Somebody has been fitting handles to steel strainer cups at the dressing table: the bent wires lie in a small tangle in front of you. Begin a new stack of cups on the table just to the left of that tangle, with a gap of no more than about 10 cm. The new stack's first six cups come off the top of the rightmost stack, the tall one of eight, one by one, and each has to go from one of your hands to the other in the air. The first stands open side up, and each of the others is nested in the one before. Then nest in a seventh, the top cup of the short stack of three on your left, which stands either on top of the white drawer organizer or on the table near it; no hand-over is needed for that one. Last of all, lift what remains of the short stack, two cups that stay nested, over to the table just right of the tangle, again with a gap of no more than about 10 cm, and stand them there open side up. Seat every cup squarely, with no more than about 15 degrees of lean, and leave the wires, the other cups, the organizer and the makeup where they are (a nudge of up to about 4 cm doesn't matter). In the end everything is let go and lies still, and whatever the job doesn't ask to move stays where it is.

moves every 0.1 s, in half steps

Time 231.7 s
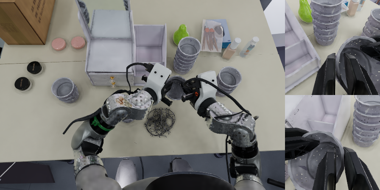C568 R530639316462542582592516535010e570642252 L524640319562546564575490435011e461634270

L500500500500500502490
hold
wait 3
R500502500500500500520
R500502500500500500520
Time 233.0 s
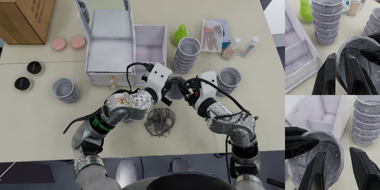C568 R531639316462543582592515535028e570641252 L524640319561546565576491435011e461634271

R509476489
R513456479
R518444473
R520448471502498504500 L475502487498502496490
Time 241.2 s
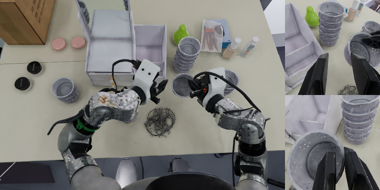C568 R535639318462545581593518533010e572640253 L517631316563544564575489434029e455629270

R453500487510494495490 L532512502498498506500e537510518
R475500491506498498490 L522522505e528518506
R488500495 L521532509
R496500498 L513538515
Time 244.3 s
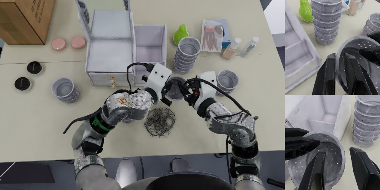C568 R530639316461542582592515536029e570642252 L524641319561547564575492435011e461634271

hold
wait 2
R506488494
R509476487
R513458477
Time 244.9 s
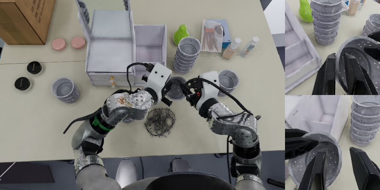C568 R532637315463543583593515534029e571641253 L524641319561546564575491435011e461634270

R516446473
R523448475 L473494487496502496490
R525456479498498502500 L448490473494504494490
R554482497496506506500 L417486453490510493490
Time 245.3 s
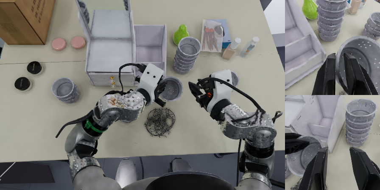C568 R537629312464543583593514534029e576636253 L517640317562547563575488435011e455633267

R583502513495512510500e536486466 L406482435485516491490
R606524530490516509500e536486464 L396484430478518495490
R616528539488520505500 L398482428474520497490
R611532542484518505500 L414492441470518504490
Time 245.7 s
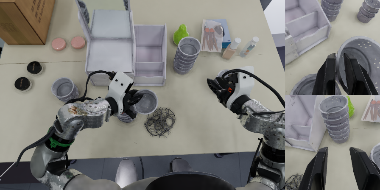C568 R553633316468546582594521525029e581633249 L498638306568554550569478431011e441626256

R614540540478518503500 L431502454470516508490
R614542540476516501500 L454504471476510507490
R614544540474516501500 L463512482480504509490
R602544536476514501500 L478510493488500507490
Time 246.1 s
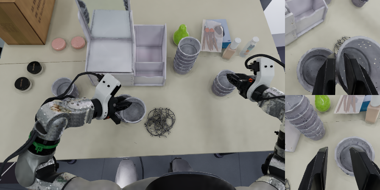C568 R571640324474557578596526514029e585626250 L492638300570562537564471429011e437620252

R594540531480514501500 L486508499494498506490e492478492
R573532522484510501500 L490508499e491480490
R555526513488508499500 L492506500
R532514506494504498500 L498506498
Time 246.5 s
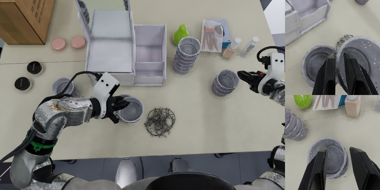C568 R582646327477564573596528506029e586620254 L490638300568563537565472430011e436617252

R518504503 L496506498
R510494501 L496506498
R506490504 L496506498
R506490502 L498502500
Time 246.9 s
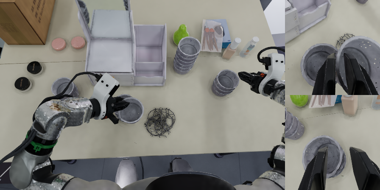C568 R583647327477565572596528506029e586619255 L490639300567564537565471430011e436617252

R506490502
R504492502
R502494502
R502496502
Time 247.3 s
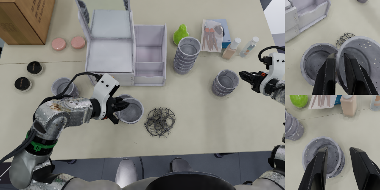C568 R584646327477565573596527506029e586619255 L490639300567564536565471430011e436617252

R502496502
hold
hold
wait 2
R496512502500502500509 L487506517
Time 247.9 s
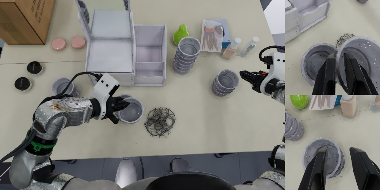C568 R584646328478565573596527505030e586619255 L490639300568564536565471430011e436617252

R494524506500502500509 L476510533
R492532508500500500505 L465516546500500504490
R490534507 L464518542496500506490
R492532502 L472518532496500506490
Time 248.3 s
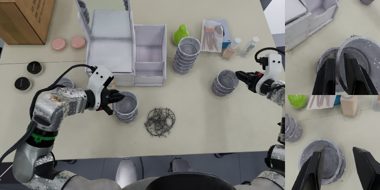C568 R583649329478564574596527505037e585621255 L486640307568564535564470430010e437617254

R490530503 L485524517
R492528502 L494530506
R490530501 L498528502
R494522500 L498518500
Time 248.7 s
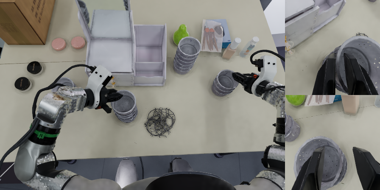C568 R582653330478564574596527505037e584623255 L484644308567565535565470430010e438618255

R494520500 L498514502
R494520500 L500514502
R490520503 L500520500
R492524500 L500520500
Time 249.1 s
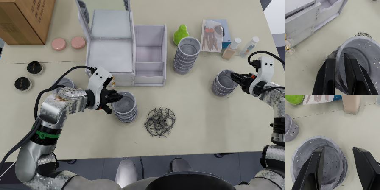C568 R581655331478564574596527505037e583624256 L484647308567565535565470431010e438619254

R492522500 L500518500
R494516498 L500512500
R494512498 L500506500
R494510496 L500504498
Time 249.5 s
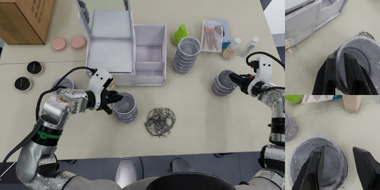C568 R581656331478564574596527505037e583624256 L484648308567565535565470430010e438620254

R496510496 L500506498
R496508496 L500504498
R494506498 L500504498
R496506498 L500504498
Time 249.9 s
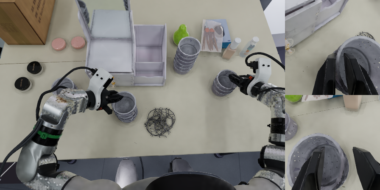C568 R581657331478564573596527505037e583625256 L484648309567565535565470430010e438620254

R496504498 L500504498
L500504498
L498504498
hold
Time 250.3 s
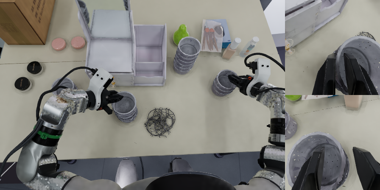C568 R580657330478565573596527505037e583625256 L484648309567565535565471430010e438620254

hold
hold
hold
R500500500500502500462 L500502498500500500520
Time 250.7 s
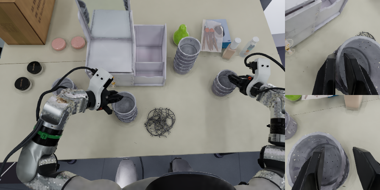C568 R580658330478565573596527505030e583625256 L484648309568565535565471430012e438620254

R500500500500502500462 L500502498500500500520
R500500500500500500477 L498502498500498500516
R502500500500500502489
R502500500500500502489 L504490506
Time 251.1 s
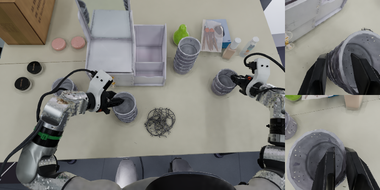C568 R580658330478565573596527505011e583625256 L484650308566567535566470431030e438620253

R502500500500500500489 L504488506
L504490504
L498480504
L492468502
